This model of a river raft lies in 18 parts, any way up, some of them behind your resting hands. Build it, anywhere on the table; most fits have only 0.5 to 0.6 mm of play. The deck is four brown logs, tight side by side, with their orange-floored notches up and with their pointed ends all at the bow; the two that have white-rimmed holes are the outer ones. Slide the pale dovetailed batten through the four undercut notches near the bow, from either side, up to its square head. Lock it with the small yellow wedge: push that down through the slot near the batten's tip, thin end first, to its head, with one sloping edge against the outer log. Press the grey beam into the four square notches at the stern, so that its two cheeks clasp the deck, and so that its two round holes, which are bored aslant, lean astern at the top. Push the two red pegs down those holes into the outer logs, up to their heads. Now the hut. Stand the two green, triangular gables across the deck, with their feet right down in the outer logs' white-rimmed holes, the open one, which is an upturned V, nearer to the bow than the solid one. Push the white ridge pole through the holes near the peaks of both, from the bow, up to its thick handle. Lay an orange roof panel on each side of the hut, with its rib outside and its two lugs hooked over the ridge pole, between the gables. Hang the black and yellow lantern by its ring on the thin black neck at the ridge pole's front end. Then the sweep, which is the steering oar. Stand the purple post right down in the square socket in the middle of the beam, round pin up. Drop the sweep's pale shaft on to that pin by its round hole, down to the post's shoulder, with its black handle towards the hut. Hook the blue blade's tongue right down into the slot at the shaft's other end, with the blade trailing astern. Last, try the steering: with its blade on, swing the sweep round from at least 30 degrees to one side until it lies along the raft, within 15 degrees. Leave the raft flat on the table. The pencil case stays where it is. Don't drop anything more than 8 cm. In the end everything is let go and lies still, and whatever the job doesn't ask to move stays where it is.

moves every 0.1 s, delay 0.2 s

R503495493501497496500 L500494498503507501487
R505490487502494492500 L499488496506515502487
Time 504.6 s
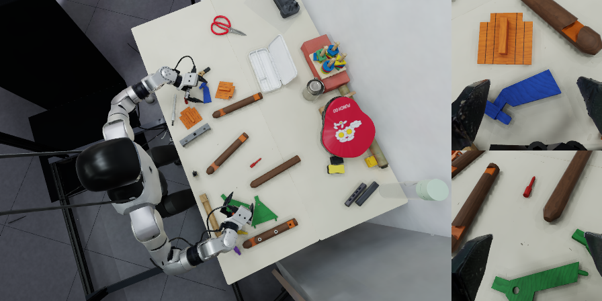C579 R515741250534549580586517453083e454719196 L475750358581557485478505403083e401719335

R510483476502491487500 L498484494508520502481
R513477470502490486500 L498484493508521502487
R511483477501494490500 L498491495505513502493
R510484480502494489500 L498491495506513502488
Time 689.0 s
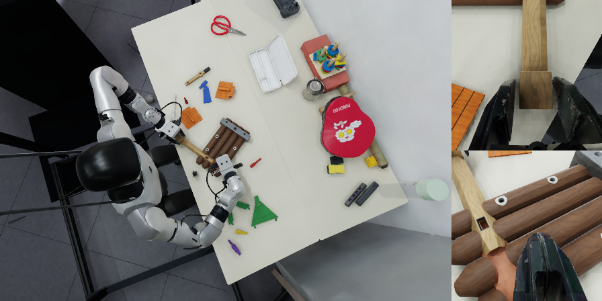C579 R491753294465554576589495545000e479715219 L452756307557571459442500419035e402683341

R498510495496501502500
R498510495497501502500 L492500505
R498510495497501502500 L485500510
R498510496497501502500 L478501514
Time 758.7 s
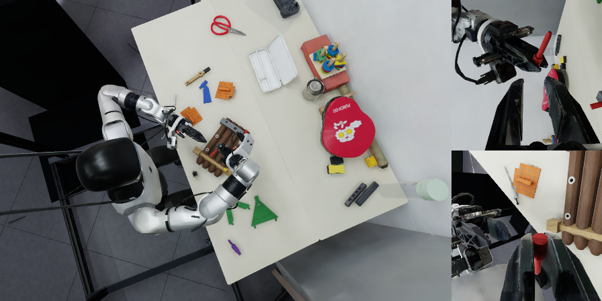C579 R491717295454569556562570465011e487675243 L479713298586504449496600501020e394708338

R503505532508491481490 L502493529483491513500
R505509535508491480490e498511516 L502494531483491514500
R508513537508492480490e497514520 L501495531484492513500
R511515538509492481490 L501496531484492512500
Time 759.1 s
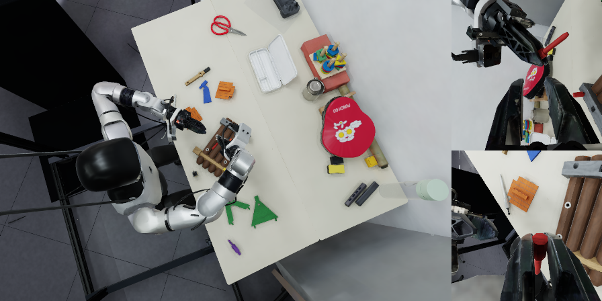C579 R492718305462573557579558479011e486675246 L479711307590509457481596479020e391703338

R512511527506495486490 L501497523489494508500
R512513526508499488490 L500498523489494508500
R515517527510503488490 L499500524489494509500
R511514528511503490490 L499501523489494509500
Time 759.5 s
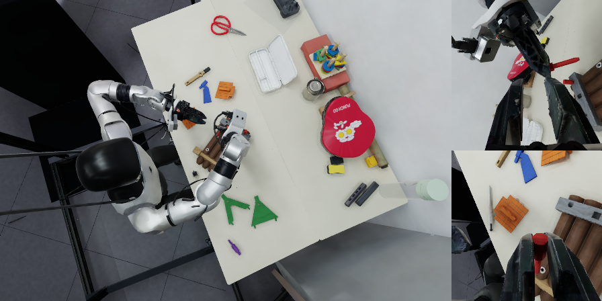C579 R495723316471574561589544489011e485680252 L479710315591513461472588463020e389701337

R509514530512503489490 L498501524489494509500
R512517532513504487490 L497503527488493510500
R510515526511503489490 L498503524490494509500
R509514525513502488490 L498504526489493510500
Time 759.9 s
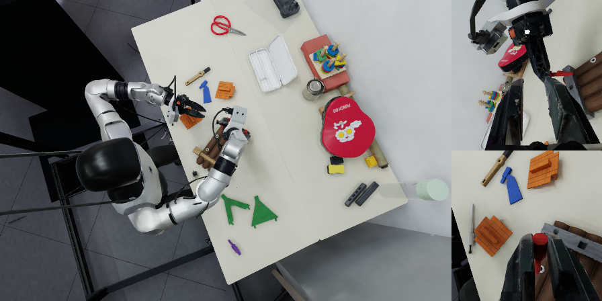C579 R499730326484568572594533490011e484686254 L478711322592519465464578448020e388700337

R511517524514504486490 L496506528487492511500e498501499
R506523519514503486490 L494510532484491513500e497501498
R500523512512502488490 L493511532483490514500
R499513505508500492490 L493514531483491514500
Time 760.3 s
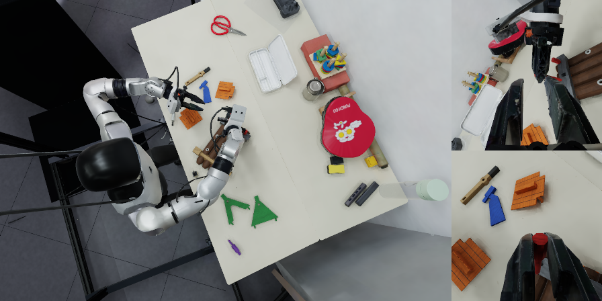C579 R502736334496558582597522489011e483694254 L477713330591525468460564435020e387699336

R498504504504499496490 L493515530483492514500
R498498503 L493517528482494513500
R497500501 L493520526480497513500
R497500501 L493522523481498512500
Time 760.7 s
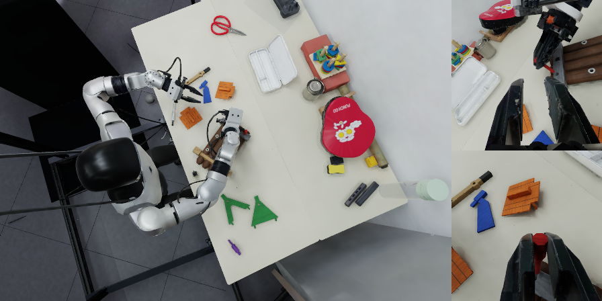C579 R503740335500553585598516489011e483699253 L474718338589533469457542420020e388699337

R497500501 L493522519483498511500
R498500501 L493521515486498510500
R498500501 L495517512489498508500
R498500501 L497514510491498507500
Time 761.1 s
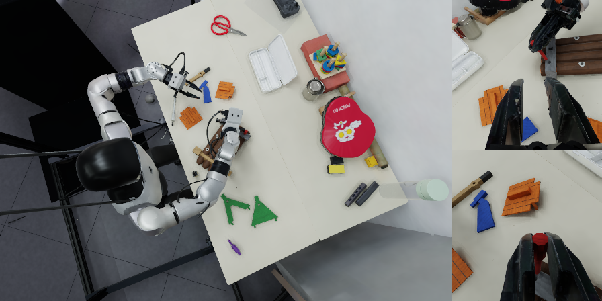C579 R502740335500552585598516490011e483699253 L473724344585536462453519414020e391700338

L497512508493499505500
L497511508494499505500
L497511507494498504500
L497510507494498504500
